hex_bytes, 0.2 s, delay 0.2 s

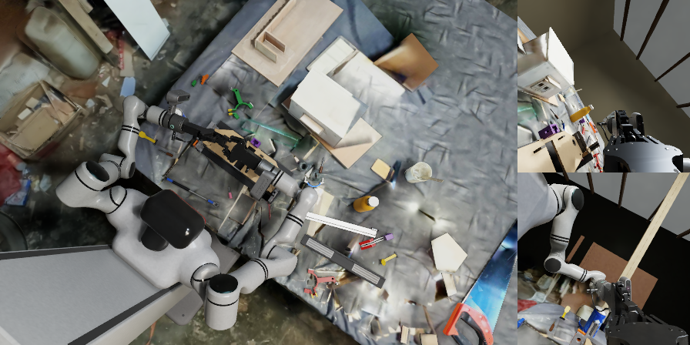R -109 1087 293, -82 -4 57, 50 -52 69, 21. L -120 1087 298, 92 -10 -38, -28 -85 -45, 22. Camera 1321, 0 98 17, 100 0 0

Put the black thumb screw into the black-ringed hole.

8067FE7FF800800800FFF8027FB8008008008006E9
